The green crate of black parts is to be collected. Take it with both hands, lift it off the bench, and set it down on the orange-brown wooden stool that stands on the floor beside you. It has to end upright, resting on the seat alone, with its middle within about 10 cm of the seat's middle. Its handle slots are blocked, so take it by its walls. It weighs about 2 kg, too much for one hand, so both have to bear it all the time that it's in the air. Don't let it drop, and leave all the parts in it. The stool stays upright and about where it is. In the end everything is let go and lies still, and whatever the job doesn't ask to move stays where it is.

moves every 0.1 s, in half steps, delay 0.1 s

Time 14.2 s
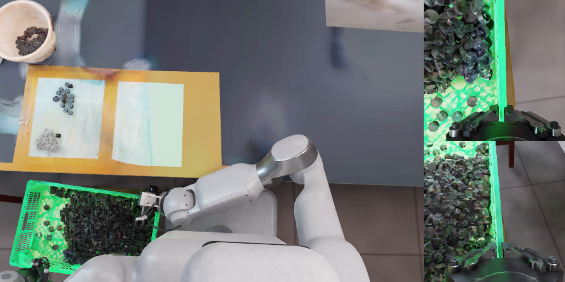C580 R428809258441580509515500599006e554721280 L354813198489599504484503401006e388660158

R499500480 L498502490
R499500480 L498502490
R501500482 L498502490
R501500482 L498502490
R501500482 L498502490
R501500484 L498502490
R501500487 L500502492
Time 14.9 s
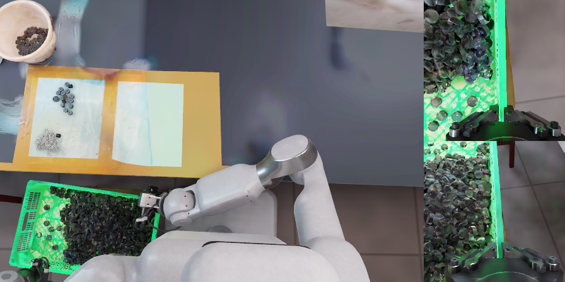C580 R428809258441580509514500599005e554721280 L354813198489599504484502401006e388660158

R498500490 L500502492
R498500493 L500502492
R498500493 L501502493
R498500496 L501502493
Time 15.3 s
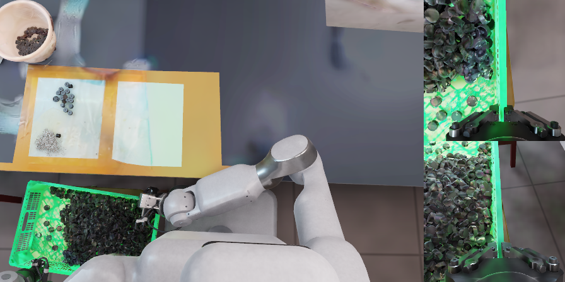C580 R428809257441580508514500599005e554721280 L354813197489599504484502401006e388660158

R498500496 L501502493
L501502493
L501502496
L501502496
L503502494
L503502494
L501502496
L501502496
R500500500500502500525 L503502494499498499524
R500500500500502500525 L503502494499498499524
R501500501500502500520 L504502501500500497519
R503502506500500500506 L508500512503500497505
